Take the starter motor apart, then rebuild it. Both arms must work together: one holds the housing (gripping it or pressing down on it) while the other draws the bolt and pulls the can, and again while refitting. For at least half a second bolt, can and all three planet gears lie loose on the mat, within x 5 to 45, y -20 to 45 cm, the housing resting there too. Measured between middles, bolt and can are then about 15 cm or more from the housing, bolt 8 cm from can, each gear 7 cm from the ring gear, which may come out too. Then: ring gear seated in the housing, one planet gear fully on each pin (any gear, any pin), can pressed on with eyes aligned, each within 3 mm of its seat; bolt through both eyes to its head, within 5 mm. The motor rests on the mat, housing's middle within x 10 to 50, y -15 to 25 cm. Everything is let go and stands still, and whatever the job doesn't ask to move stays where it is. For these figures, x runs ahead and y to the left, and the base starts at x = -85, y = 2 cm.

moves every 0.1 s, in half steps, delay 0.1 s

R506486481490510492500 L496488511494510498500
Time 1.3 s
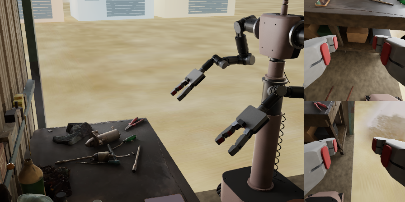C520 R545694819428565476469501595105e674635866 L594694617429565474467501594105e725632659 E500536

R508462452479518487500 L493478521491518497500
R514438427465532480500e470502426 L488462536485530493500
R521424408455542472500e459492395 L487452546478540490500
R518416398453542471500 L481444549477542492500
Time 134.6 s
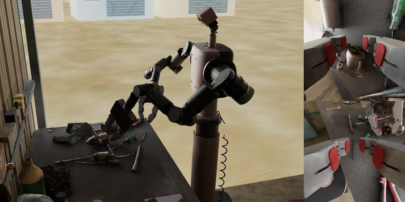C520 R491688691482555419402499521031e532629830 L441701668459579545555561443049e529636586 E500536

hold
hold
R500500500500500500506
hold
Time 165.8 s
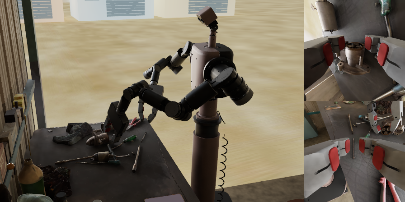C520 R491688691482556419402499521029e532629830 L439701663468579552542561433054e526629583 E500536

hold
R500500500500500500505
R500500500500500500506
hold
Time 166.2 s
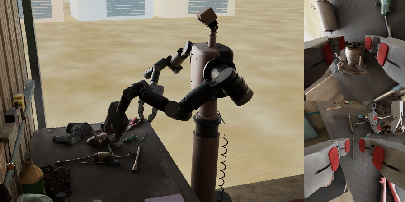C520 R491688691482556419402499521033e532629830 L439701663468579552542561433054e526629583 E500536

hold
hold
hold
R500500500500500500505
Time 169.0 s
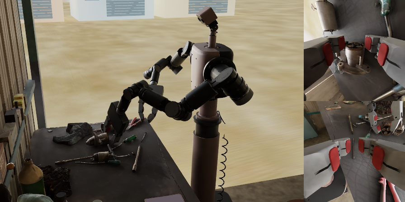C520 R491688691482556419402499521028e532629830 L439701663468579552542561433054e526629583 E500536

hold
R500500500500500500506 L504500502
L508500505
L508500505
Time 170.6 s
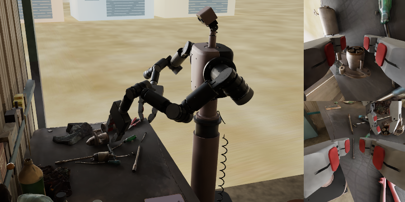C520 R491688691482556419402499521032e532629830 L442701666468579553542561433053e527631583 E500536

hold
hold
R500500500500500500506
hold
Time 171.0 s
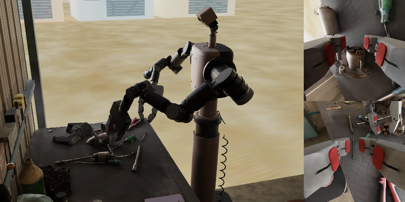C520 R491688691482556419402499521032e532629830 L442701666468579553542561433053e527631583 E500536

hold
hold
hold
hold
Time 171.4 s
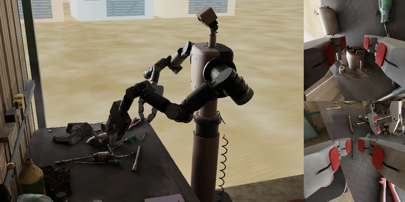C520 R491688691482556419402499521027e532629830 L442701666468579553542561433053e527631583 E500536

R500500500500500500506
R500500500500500500505
hold
hold
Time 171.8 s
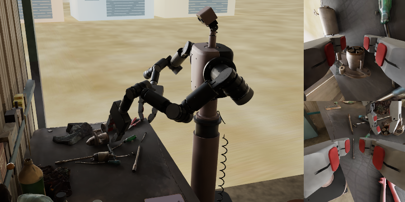C520 R491688691482556419402499521031e532629830 L442701666468579553542561433053e527631583 E500536

hold
hold
R500502500500500500506
hold
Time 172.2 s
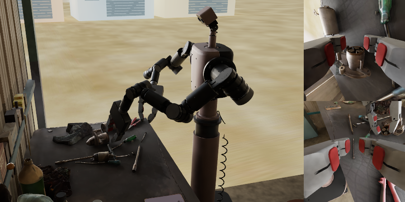C520 R491688691482556419402499521031e532629830 L442701666468579553542561433053e527631583 E500536

hold
hold
hold
hold
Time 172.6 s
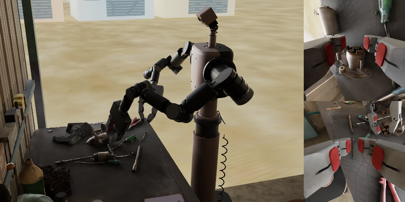C520 R491688691482556419402499521025e532629830 L442701666468579553542561433053e527631583 E500536

R500500500500500500506
R500500500500500500506
hold
hold
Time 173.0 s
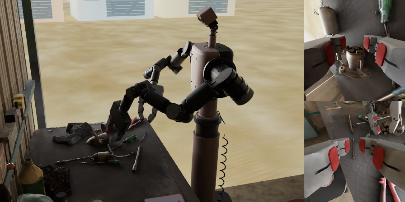C520 R491688691482556419402499521034e532629830 L442701666468579553542561433053e527631583 E500536

hold
hold
hold
R500500500500500500506
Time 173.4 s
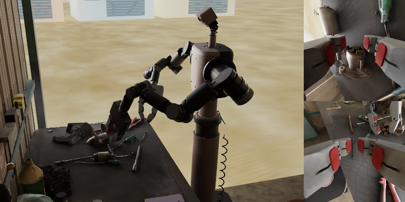C520 R491688691482556419402499521028e532629830 L442701666468579553542561433053e527631583 E500536

hold
hold
hold
hold
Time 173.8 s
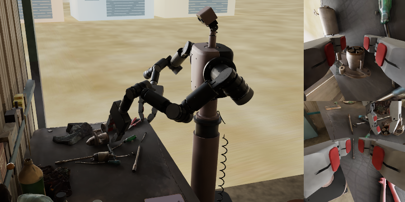C520 R491688691482556419402499521027e532629830 L442701666468579553542561433053e527631583 E500536

R500500500500500500505
R500500500500500500506
hold
hold
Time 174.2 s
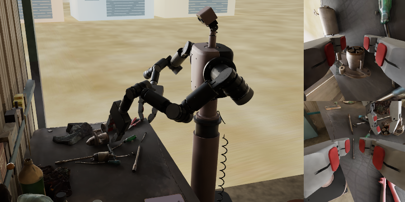C520 R491688691482556419402499521032e532629830 L442701666468579553542561433053e527631583 E500536

hold
hold
R500500500500500500506
R500500500500500500506
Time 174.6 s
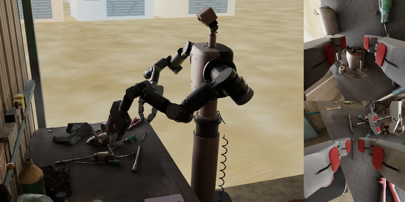C520 R491688691482556419402499521030e532629830 L442701666468579553542561433053e527631583 E500536

hold
hold
hold
hold
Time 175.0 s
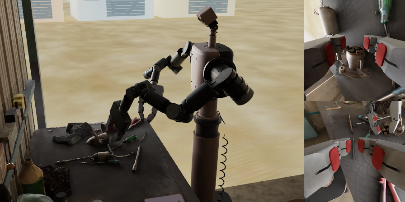C520 R491688691482556419402499521026e532629830 L442701666468579553542561433053e527631583 E500536

R500500500500500500506
R500502500500500500505
hold
L500500500500500500513
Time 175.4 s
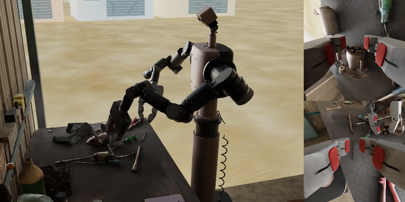C520 R491688691482556419402499521032e532629830 L442701666468579553542561433053e527631583 E500536

L500500500500500500513
hold
R500500502500500500505
R500500500500500500506
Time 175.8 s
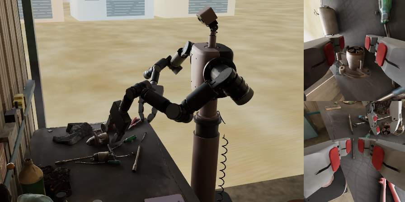C520 R491688691482556419402500521029e532629830 L442701666468579553542561433065e527631583 E500536

hold
hold
hold
hold
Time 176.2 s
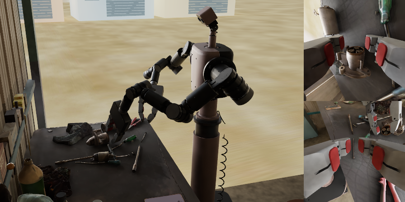C520 R491688691482556419402499521026e532629830 L442701666468579553542561433065e527631583 E500536

R500500500500502500505
R500500500500502500506
hold
hold
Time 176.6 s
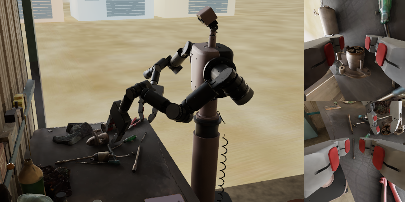C520 R491688691482556419402500522033e532629830 L442701666468579553542561433065e527631583 E500536

hold
hold
R500502502500500500505
R500502502500500500507
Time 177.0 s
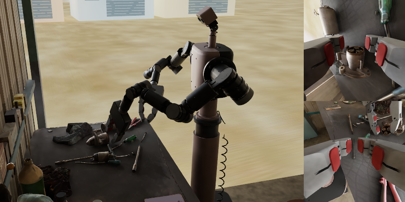C520 R491688691482556419402500522024e532629830 L442701666468579553542561433065e527631583 E500536

R498500500
hold
hold
hold
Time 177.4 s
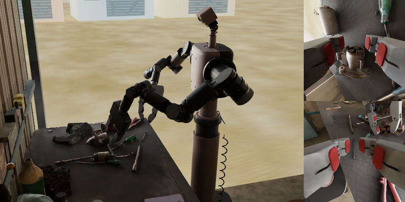C520 R491688691482556419402499521030e532629830 L442701666468579553542561433065e527631583 E500536

hold
R500500500500500500506
R500500500500500500505
hold
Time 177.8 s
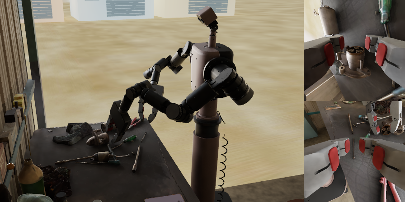C520 R491688691482556419402499521033e532629830 L442701666468579553542561433065e527631583 E500536

hold
hold
hold
hold
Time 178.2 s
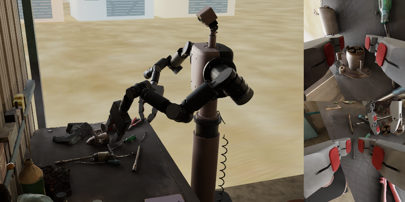C520 R491688691482556419402499521025e532629830 L442701666468579553542561433065e527631583 E500536

R500500500500500500506
R500500500500500500506
hold
hold
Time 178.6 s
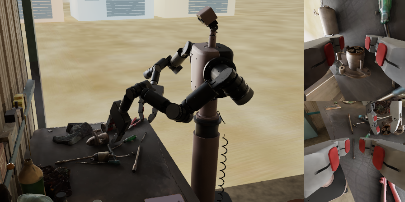C520 R491688691482556419402499521032e532629830 L442701666468579553542561433065e527631583 E500536

hold
hold
R500500500500500500505
R500500500500500500506
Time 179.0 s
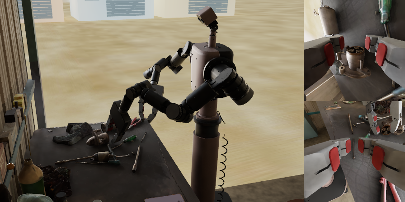C520 R491688691482556419402499521027e532629830 L442701666468579553542561433065e527631583 E500536

hold
hold
hold
hold
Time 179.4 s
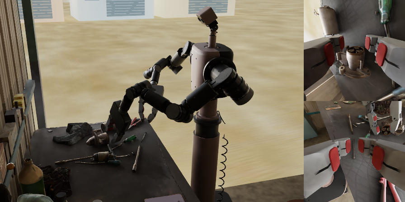C520 R491688691482556419402499521026e532629830 L442701666468579553542561433065e527631583 E500536

R500500500500500500505
R500502500500500500506 L494500495
L491500493
L490500495
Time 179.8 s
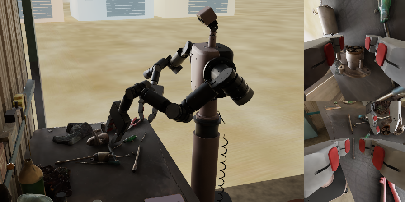C520 R491688691482556419402499521032e532629830 L442701665468579552542561433065e527631583 E500536

L492500495
L492502495
R500500500500500500506 L494500497
R500500500500500500506 L498500500500500500492
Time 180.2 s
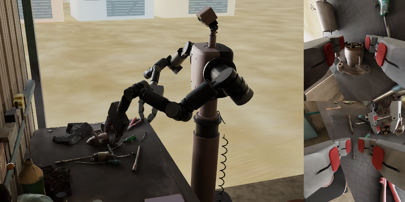C520 R491688691482556419402499521030e532629830 L440701663468579552542561433065e526629583 E500536

L500500500500500502492
hold
hold
hold
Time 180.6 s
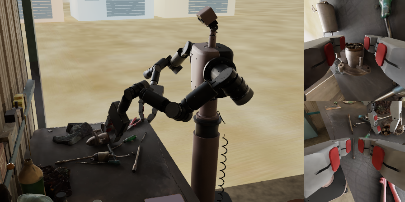C520 R491688691482556419402499521026e532629830 L440701664468579552542561433057e526630583 E500536

R500500500500500500506
R500500500500500500506
hold
hold
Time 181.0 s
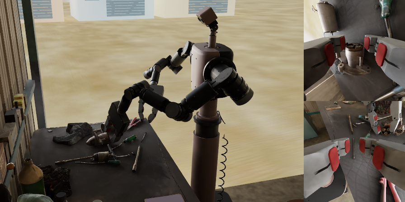C520 R491688691482556419402499521033e532629830 L440701664468579552542561433056e526630583 E500536

hold
hold
R500500500500500500506
R500500500500500500505
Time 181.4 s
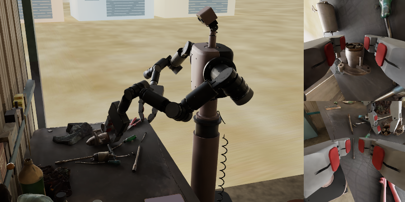C520 R491688691482556419402499521031e532629830 L440701664468579552542561433056e526630583 E500536

hold
hold
hold
hold
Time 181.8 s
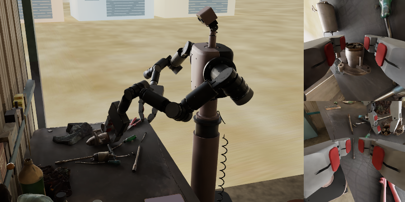C520 R491688691482556419402499521026e532629830 L440701664468579552542561433056e526630583 E500536

R500500500500500500505
R500502500500500500506
hold
hold
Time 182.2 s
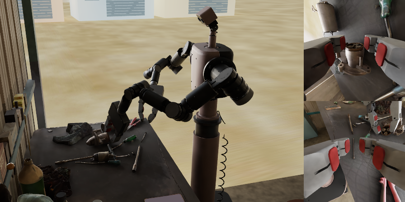C520 R491688691482556419402499521033e532629830 L440701664468579552542561433056e526630583 E500536

hold
hold
R500500500500500500505
R500500500500500500506
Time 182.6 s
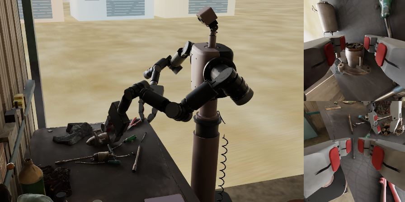C520 R491688691482556419402499521029e532629830 L440701664468579552542561433056e526630583 E500536

hold
hold
hold
hold
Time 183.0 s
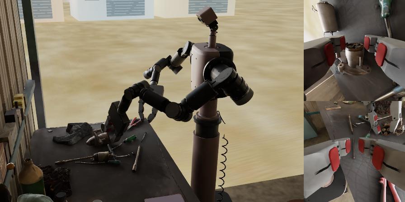C520 R491688691482556419402499521027e532629830 L440701664468579552542561433056e526630583 E500536

R500500500500500500505
R500500500500500500506
hold
hold
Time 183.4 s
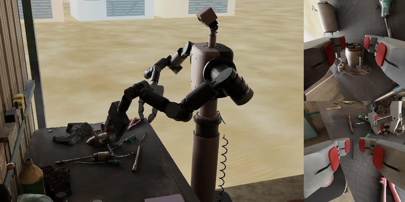C520 R491688691482556419402499521033e532629830 L440701664468579552542561433056e526630583 E500536

hold
hold
hold
hold
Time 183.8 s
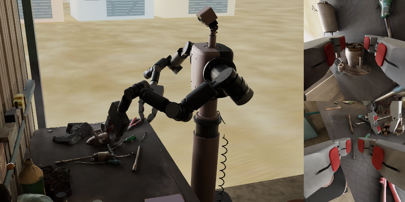C520 R491688691482556419402499521025e532629830 L440701664468579552542561433056e526630583 E500536

R500500500500500500507
R500500500500500500506
hold
hold
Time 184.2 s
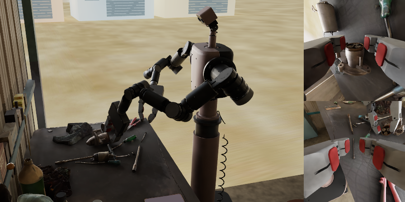C520 R491688691482556419402499521033e532629830 L440701664468579552542561433056e526630583 E500536

hold
L500500500500500500493
R500500500500500500505 L500500500500500500493
R500500500500500500506 L500500500500500500508
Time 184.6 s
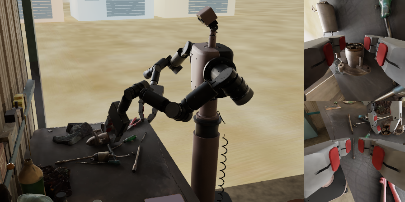C520 R491688691482556419402499521030e532629830 L440701664468579552542561433049e526630583 E500536

hold
hold
hold
L500500500500500500505
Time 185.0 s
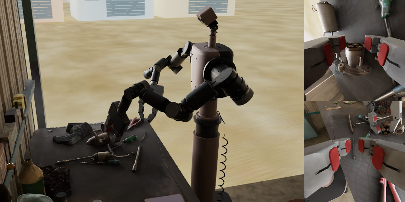C520 R491688691482556419402499521027e532629830 L440701664468579552542561433049e526630583 E500536

R500500500500500500505
R500502500500500500506
hold
hold
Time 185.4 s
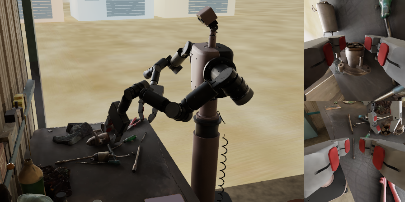C520 R491688691482556419402499521034e532629830 L440701664468579552542561433049e526630583 E500536

hold
hold
hold
R500500500500500500506
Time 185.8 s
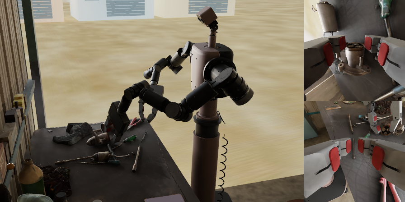C520 R491688691482556419402499521029e532629830 L440701664468579552542561433049e526630583 E500536

hold
hold
hold
hold
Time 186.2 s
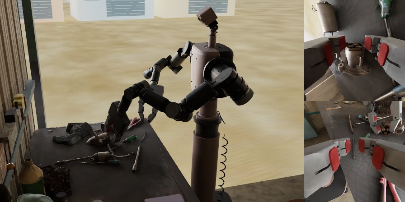C520 R491688691482556419402499521028e532629830 L440701664468579552542561433049e526630583 E500536

R500500500500500500505
R500500500500500500507
hold
hold
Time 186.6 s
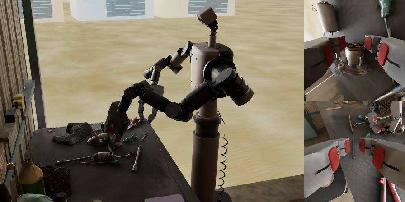C520 R491688691482556419402499521033e532629830 L440701664468579552542561433049e526630583 E500536

hold
hold
hold
R500500500500500500506
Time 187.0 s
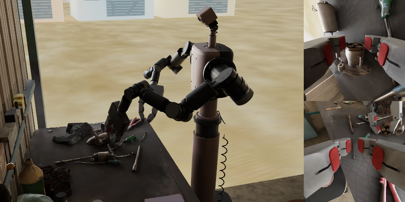C520 R491688691482556419402499521028e532629830 L440701664468579552542561433049e526630583 E500536

R500500500500500500505
hold
hold
hold
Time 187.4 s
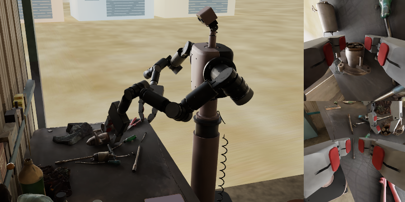C520 R491688691482556419402499521027e532629830 L440701664468579552542561433049e526630583 E500536

R500502500500500500505
R500502500500500500506
hold
hold
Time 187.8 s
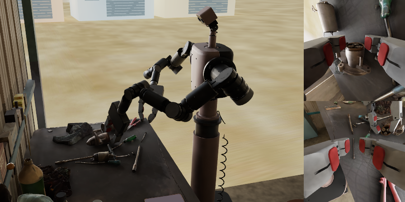C520 R491688691482556419402499521033e532629830 L440701664468579552542561433049e526630583 E500536

hold
hold
hold
R500500500500500500506
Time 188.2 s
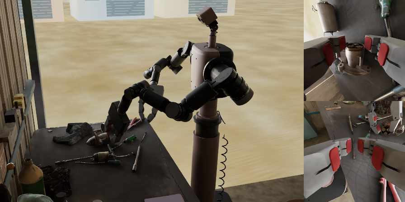C520 R491688691482556419402499521026e532629830 L440701664468579552542561433049e526630583 E500536

R500500500500500500506
hold
hold
hold
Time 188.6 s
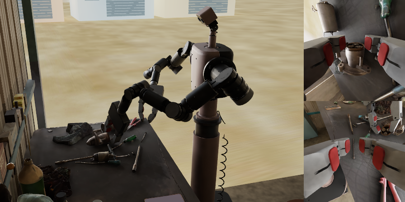C520 R491688691482556419402499521030e532629830 L440701664468579552542561433049e526630583 E500536

hold
R500500500500500500505 L502502502
R500500500500500500506 L506502505
L508500505
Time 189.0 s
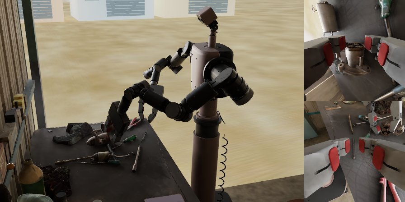C520 R491688691482556419402499521032e532629830 L440701664468579552542561433049e526630583 E500536

L510500505
L510500505
L508502505
L504502502
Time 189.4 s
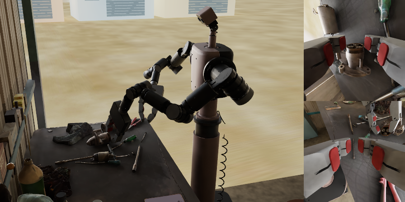C520 R491688691482556419402499521025e532629830 L442701665468579552542561433049e527631583 E500536

R500502500500500500506
R500500500500500500505
hold
hold
